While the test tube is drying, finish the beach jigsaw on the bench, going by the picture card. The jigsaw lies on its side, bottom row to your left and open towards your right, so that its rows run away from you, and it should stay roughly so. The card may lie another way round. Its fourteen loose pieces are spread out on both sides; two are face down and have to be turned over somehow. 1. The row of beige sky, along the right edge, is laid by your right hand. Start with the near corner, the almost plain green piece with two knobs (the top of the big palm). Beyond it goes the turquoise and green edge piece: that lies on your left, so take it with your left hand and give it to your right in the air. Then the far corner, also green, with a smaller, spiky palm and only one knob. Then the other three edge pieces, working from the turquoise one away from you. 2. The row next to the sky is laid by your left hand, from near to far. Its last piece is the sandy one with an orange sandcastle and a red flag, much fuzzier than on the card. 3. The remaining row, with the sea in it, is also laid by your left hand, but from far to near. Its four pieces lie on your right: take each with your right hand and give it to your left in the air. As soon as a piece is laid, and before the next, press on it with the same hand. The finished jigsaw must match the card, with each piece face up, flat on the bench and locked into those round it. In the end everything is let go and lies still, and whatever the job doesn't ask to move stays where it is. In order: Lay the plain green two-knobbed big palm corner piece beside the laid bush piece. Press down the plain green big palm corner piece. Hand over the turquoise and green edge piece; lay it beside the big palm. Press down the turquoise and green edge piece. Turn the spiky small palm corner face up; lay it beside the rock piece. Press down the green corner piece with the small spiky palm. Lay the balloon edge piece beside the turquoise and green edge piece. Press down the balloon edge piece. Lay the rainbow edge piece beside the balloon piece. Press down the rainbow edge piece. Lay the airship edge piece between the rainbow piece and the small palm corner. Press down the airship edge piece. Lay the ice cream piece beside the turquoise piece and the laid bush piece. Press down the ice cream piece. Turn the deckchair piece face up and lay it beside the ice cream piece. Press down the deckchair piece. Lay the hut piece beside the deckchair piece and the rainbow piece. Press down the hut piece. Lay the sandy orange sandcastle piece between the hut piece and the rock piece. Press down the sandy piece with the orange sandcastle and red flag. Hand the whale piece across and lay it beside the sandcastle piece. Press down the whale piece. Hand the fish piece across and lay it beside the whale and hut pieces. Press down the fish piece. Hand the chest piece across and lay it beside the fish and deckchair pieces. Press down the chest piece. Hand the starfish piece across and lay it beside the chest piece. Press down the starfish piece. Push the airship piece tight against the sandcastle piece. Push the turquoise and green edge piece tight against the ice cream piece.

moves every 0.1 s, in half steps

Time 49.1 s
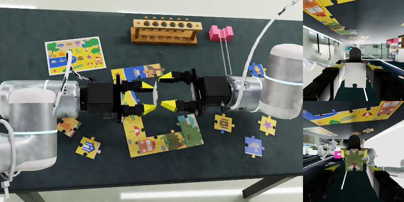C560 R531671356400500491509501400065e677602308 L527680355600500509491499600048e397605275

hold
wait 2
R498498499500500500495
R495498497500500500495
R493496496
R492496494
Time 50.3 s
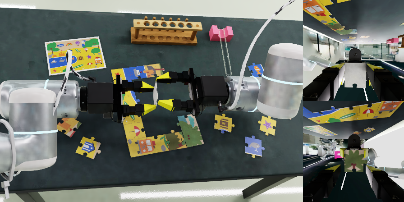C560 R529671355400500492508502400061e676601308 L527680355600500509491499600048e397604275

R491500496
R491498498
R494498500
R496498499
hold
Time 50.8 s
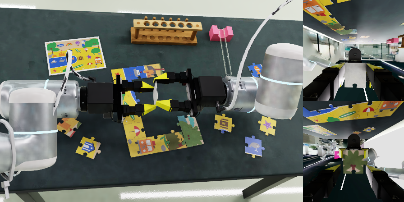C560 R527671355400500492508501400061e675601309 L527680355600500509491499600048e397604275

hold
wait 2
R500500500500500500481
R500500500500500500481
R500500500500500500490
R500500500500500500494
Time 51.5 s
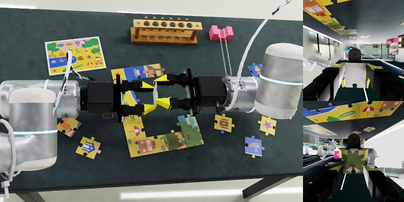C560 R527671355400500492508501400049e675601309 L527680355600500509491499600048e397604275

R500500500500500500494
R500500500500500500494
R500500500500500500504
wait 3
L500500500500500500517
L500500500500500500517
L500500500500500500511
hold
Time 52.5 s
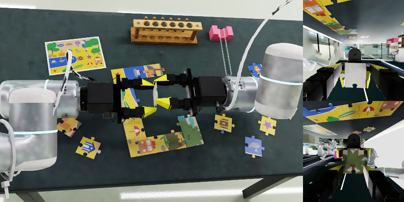C560 R527670355400500492508501400049e675601308 L527680355600500509491499600063e397604274

hold
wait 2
R513502502 L485500500
R526502505 L472500498
R542522523504502478500 L433514498494500516500
R551542541508502456500 L398526498489498532500
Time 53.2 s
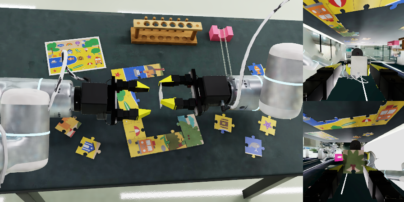C560 R533675358401511492508500400049e673597307 L521682353600507506493502600063e396600270

R534552559516498431500 L364536504484492559500
R515562573521494413500 L351540503478490577500
R500564571524488404500 L351532501481490585500
R494574566523486400500 L351532503481488587500
R497580570521484400500 L350530506484484588500
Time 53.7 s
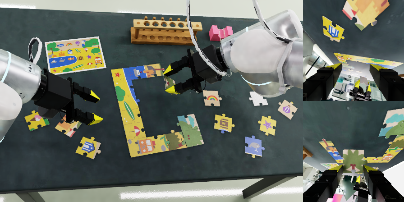C560 R539693376438578494515504401049e639577300 L486696350571570504477518596063e402578257

R502582572518484403500 L350530508486484589500
R506574573516488412500 L357534510489484586500
R507568569515490421500 L365538516493484583500
R502548549510492447500 L398540513495490568500
R499532532508494469500 L426538511497496553500
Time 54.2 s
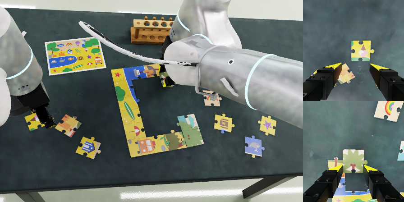C560 R540708390496600499525500403049e596583294 L453707350510599501453504588063e417566257

R503516518504498484500 L462524507499498532500
R503506510 L487512504500502515500
R501500504 L497504503
R503498503
R503498503
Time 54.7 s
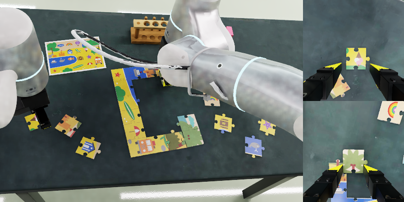C560 R540709392500600500525500403049e593586294 L450710350500600500453500588063e422564261

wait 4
R503502510
R504504520
R507508540
R509512554
R509516552
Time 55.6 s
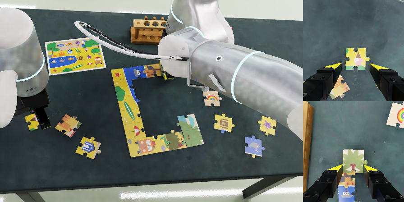C560 R542709400501600500525500403049e593590298 L450710350500600500453500588063e422564261

R506518542
R502518522
R500516508
R498510501
R498506499
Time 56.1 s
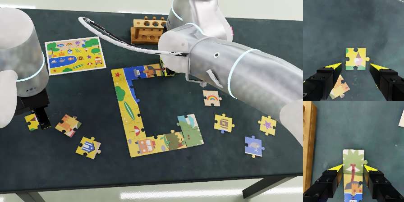C560 R542712404501600500525500403049e594595301 L450710350500600500453500588063e422564261

hold
hold
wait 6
R500500500498500501514
hold
R500500500501500502496
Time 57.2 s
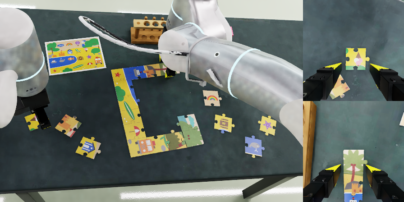C560 R542712404500600500525500403058e594595302 L450710350500600500453500588063e422564261

R500500500500500500489
R501500498498500501493
hold
hold
hold
R500494500500500500506
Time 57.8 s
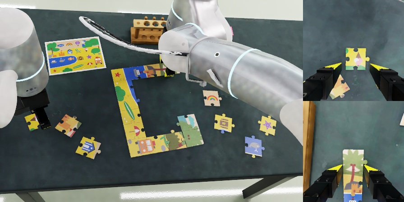C560 R542713404500600499525499403051e594595302 L450710350500600500453500588063e422564261

R500490500500500500506
R500492500
R500494500
hold
hold
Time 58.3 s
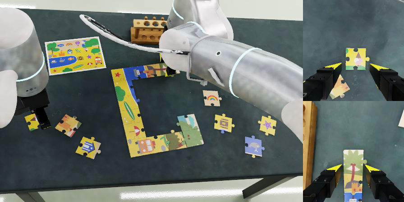C560 R542712404500600499525499403055e594595302 L450710350500600500453500588063e422564261

hold
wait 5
R505500503500500500460
R512498505500500500461
R519498507500500500474
R526498509500500500493
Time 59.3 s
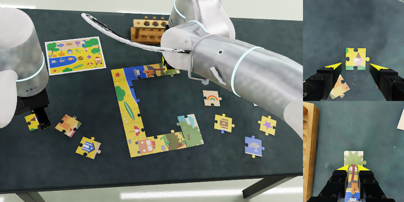C560 R544711404500600499526499403017e595594302 L450710350500600500453500588063e422564261

R523504506
R518510503
R509512502
R506512500
R504512499
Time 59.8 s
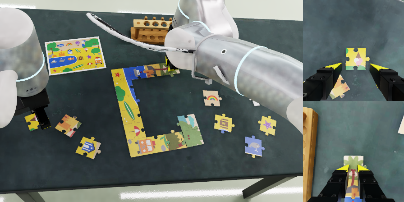C560 R546712405499600499526500403017e596594302 L450710350500600500453500588063e422564261

R504512499
R504510499
R504508499
R502506499
R502506499
R502506499
R502506499
R502506499
R502506499
R502506499
R502506499
R499496504
R496488509
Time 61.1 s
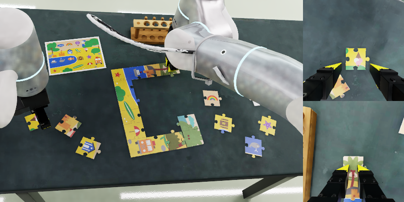C560 R547712405500600499526499403017e596594302 L450710350500600500453500588063e422564261

R496476509
R496466507
R514464498502506499500
R529462494502510501500
R571460480502518499500
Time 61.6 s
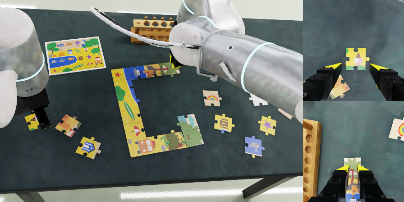C560 R551706404500600500521499402017e599589300 L450710350500600500453500588063e422564261

R606460470500528500500
R630468461500534500540
R642478459500536500540
R649488453498536501540
R649492453498538501521
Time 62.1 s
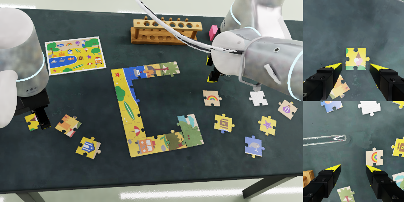C560 R582702395500600500491500400065e609573292 L450710350500600500453500588063e422564261

R647494454500538500509
R644494452500538500500
R646494450498538501500
R647494454500538500500
R644496457500538500500
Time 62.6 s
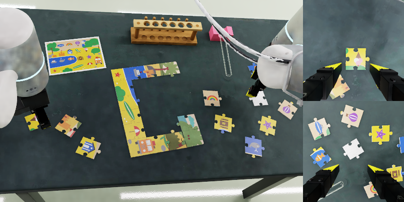C560 R617702384500600500459500409070e618564285 L450710350500600500453500588063e422564261

R641500453500538500500
R626514460500534500500
R612528462498530501500
R583536472498522501500
R566538477498518501500
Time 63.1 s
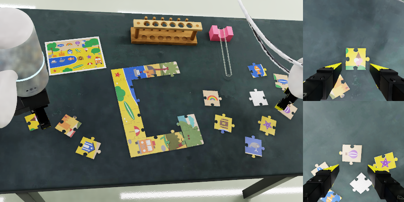C560 R642707376500600500438500421070e624562285 L450710350500600500453500588063e422564261

R537526485500510500500
R519514493
R504504499
hold
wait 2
R497502503500502500495
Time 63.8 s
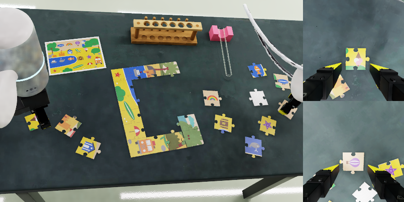C560 R646710375500600500436500423069e625563287 L450710350500600500453500588063e422564261

R497504503500502500495
R495506506
R495506506
R497508503500500500495
R499508502500500500495
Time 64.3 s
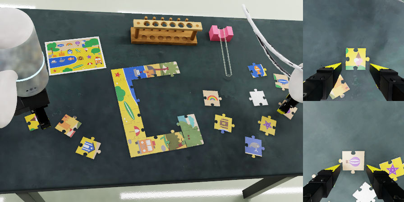C560 R645711375500600500435500424063e625564288 L450710350500600500453500588063e422564261

R501508502
R499508502
R498506501
R498506501
R498504501
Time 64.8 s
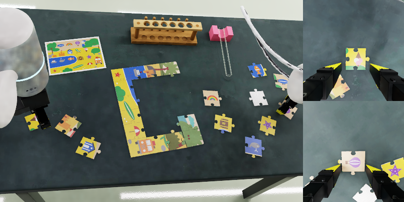C560 R645713375500600500435500424061e625565289 L450710350500600500453500588063e422564261

hold
hold
hold
hold
R501500502500500500489
R501500502500500500489
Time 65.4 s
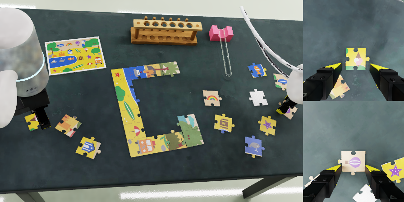C560 R645713376500600500435500424057e624565289 L450710350500600500453500588063e422564261

R500500500500500500493
R500500500500500500494
R500500500500500500494
R500500500500500500504
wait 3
R501492504
R500484506
R500472508
R500462508
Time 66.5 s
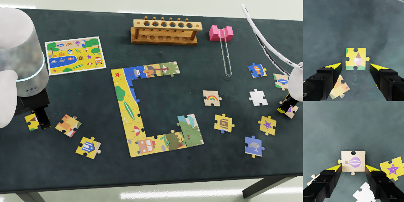C560 R645710376500600499435499424057e625564288 L450710350500600500453500588063e422564261

R487464504502486499500
R472470498502470499500
R438470487501442502500
R410466478499420502500
R389472476499410504500
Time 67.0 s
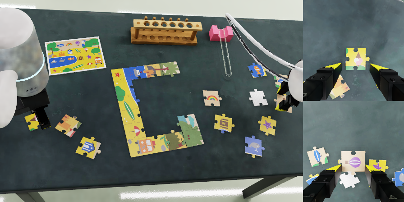C560 R634703374501600499479499402057e628559282 L450710350500600500453500588063e422564261

R383482475501404504500
R383492471501402502500
R383498469499402502500
R385500469497404503500
R387500470499404502500
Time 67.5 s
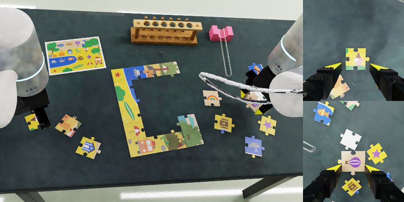C560 R607702367501600500565499424057e635558281 L450710350500600500453500588063e422564261

R386500474501404502500
R384500473499404502500
R388510474499406502500
R393520475499410502500
R412532475498426501500
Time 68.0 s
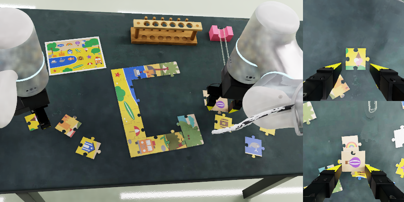C560 R583703362500600500600500493057e635561285 L450710350500600500453500588063e422564261

R426538480500440500500
R454530486500464500500
R476520488498484499500
R491506498500494500500
R497500503
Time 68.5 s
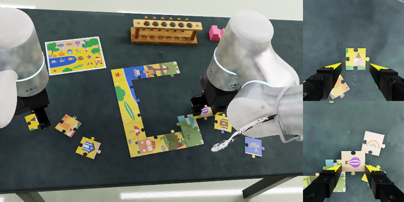C560 R573708359500600500597500523057e631565289 L450710350500600500453500588063e422564261

hold
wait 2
R492502502
R482504503
R459506508
R443510510
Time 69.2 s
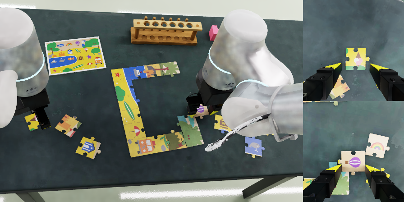C560 R568709360500600500597500523057e629566290 L450710350500600500453500588063e422564261

R438512509500498500500
R442516508
R462516505
R478516502
R492512500
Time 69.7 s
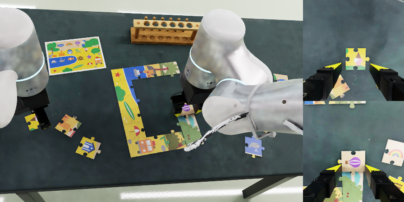C560 R559712361500600500597500524057e622570293 L450710350500600500453500588063e422564261

R496506501
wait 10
R498500501
hold
hold
hold
hold
hold
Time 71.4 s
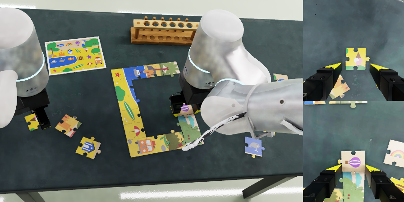C560 R558712362500600500597500524057e621571293 L450710350500600500453500588063e422564261

R500500500500500500514
hold
R500500500500500500496
R500500500500500500488
R500500500500500500492
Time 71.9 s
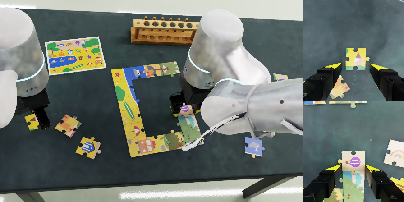C560 R558712362500600500597500524057e621571293 L450710350500600500453500588063e422564261

hold
hold
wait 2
R500496500500500500507
R500492500500500500507
R500492500
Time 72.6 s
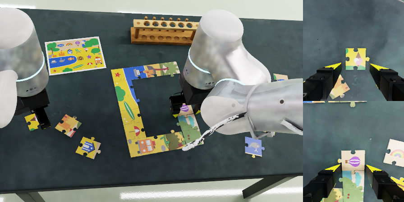C560 R558712361501600500597500524063e621571293 L450710350500600500453500588063e422564261

R498494501
R498494501
R498496501
R498496501
R498496501
R500496500
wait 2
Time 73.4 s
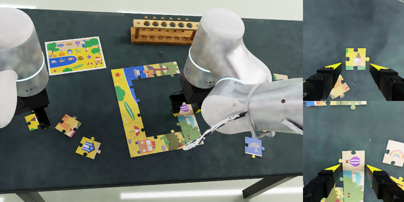C560 R558711362500600500597500524063e621570293 L450710350500600500453500588063e422564261

hold
hold
R498500507499500498460
R496500514499500498460
R490500524500500500466
